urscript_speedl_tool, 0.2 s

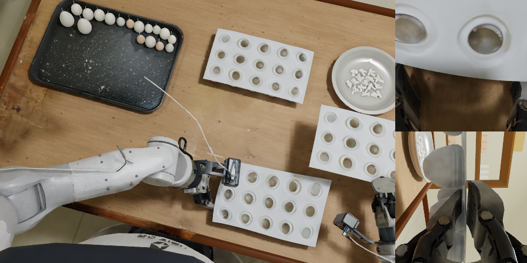R 443 979 153, -9 -3 100, -1 -100 -3, 3. L 51 1103 147, 56 81 -15, -11 -10 -99, 101. Camera 1119, 0 96 27, 100 0 0

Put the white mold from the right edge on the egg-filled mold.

speedl(in_tool([0.000, 0.000, 0.000, 0.00, 0.00, 0.00]), a=5) # right
rq_move(255) # right
speedl(in_tool([0.111, 0.014, 0.080, -0.01, 0.06, 0.01]), a=5) # left
rq_move(53) # left
